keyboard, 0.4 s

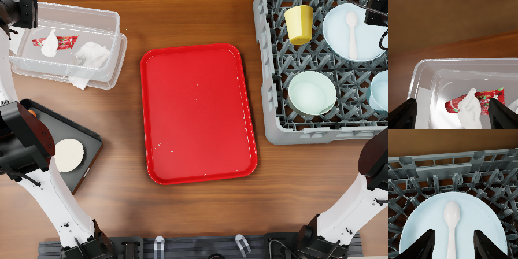R 445 648 515, 12 67 73, 99 -5 -12, 34. L -422 690 537, -10 70 71, 97 22 -7, 61. Camera 891, 1 95 30, 100 -1 0

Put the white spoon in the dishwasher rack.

R> d1 w1
